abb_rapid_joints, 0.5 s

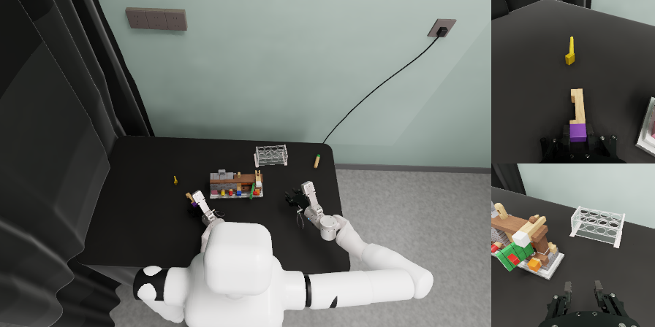R joints 78 83 -114 -118 73 -7 -10, 453 -229 141, 78 46 -42, 50 -86 0, 32. L joints 5 -2 27 -96 -22 13 69, 430 216 16, 66 56 -50, 65 -76 0, 23. Camera -137 -11 1309, 53 0 -85, 3 -100 3
T_ROB_R: MoveAbsJ [77.7,83.0,-114.0,-117.7,72.7,-6.8,-9.6], vmax, fine, tool0;
T_ROB_R: g_MoveTo 32.5;
T_ROB_L: MoveAbsJ [5.3,-1.9,26.6,-95.5,-21.7,13.4,69.4], vmax, fine, tool0;
T_ROB_L: g_MoveTo 23.4;

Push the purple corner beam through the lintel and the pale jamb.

T_ROB_R: g_MoveTo 33.1;
T_ROB_L: MoveAbsJ [5.6,-1.8,26.8,-99.9,-22.1,16.9,71.0], vmax, fine, tool0;
T_ROB_L: g_MoveTo 0.0;
